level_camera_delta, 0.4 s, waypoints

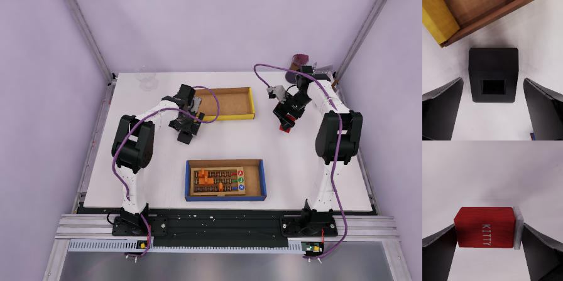R 302 885 591, -33 94 12, 53 8 85, 76. L -127 941 581, 13 93 33, 92 1 -39, 77. Camera 966, -2 87 49, 100 2 0

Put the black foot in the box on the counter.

R456467444508479504460 L500504499499500500501
